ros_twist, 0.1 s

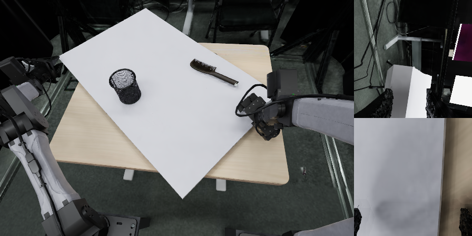R 369 -187 9, 39 11 -91, -62 -70 -35, 91. L 588 609 9, 96 -11 -25, 25 -5 97, 33. Camera 57 0 563, 47 10 -88, 11 -99 -5

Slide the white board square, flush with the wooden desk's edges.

right_twist: {linear: {x: 0.014, y: 0.015, z: 0.006}, angular: {x: 0.07, y: -0.08, z: 0.03}}
right_gripper: {position: 0.092}
left_twist: {linear: {x: 0.001, y: 0.002, z: 0.006}, angular: {x: 0.00, y: 0.00, z: 0.00}}
left_gripper: {position: 0.013}
